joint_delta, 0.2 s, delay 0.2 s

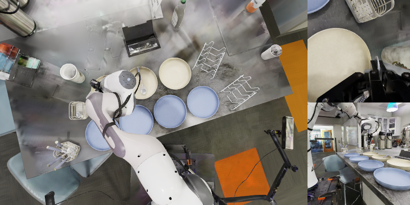R joints 27 26 6 -96 38 136 32, 590 461 166, 2 56 -83, 44 74 51, 8. Camera 450 206 988, 10 -6 -99, 2 -100 6

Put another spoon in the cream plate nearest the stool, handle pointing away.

R503473525381383642179492
